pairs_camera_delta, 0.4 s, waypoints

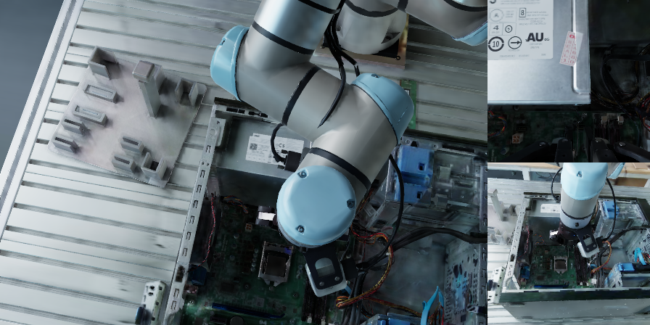R 86 101 861, 4 19 98, 98 18 -8, 16. Camera 896, 0 -37 -93

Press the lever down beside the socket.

position x=+1 y=+3 z=+13 rotation rx=+0.1 ry=+0.1 rz=+0.0 grip=+1
